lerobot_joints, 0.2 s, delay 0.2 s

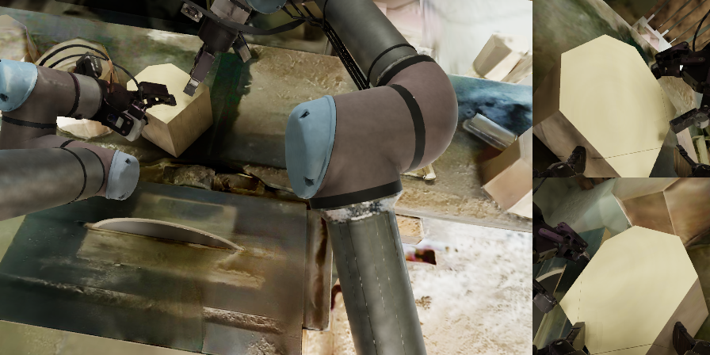R joints 101 -29 35 -73 -52 102, 699 85 102, -43 54 -72, 86 1 -51, 88. L joints 70 -63 116 -183 -114 144, 627 143 113, 39 -58 -71, -1 -78 63, 88. Camera 77 -4 760, 49 -9 -87, -10 -99 5
{"right_j1.pos": 100.8, "right_j2.pos": -28.6, "right_j3.pos": 35.1, "right_j4.pos": -72.7, "right_j5.pos": -51.9, "right_j6.pos": 102.0, "right_grip.pos": 100, "left_j1.pos": 69.6, "left_j2.pos": -62.7, "left_j3.pos": 116.0, "left_j4.pos": -182.7, "left_j5.pos": -114.1, "left_j6.pos": 143.8, "left_grip.pos": 100}

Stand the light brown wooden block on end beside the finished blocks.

{"right_j1.pos": 100.9, "right_j2.pos": -28.2, "right_j3.pos": 34.5, "right_j4.pos": -72.4, "right_j5.pos": -51.9, "right_j6.pos": 102.0, "right_grip.pos": 100, "left_j1.pos": 69.9, "left_j2.pos": -62.5, "left_j3.pos": 115.9, "left_j4.pos": -182.7, "left_j5.pos": -114.2, "left_j6.pos": 144.0, "left_grip.pos": 100}
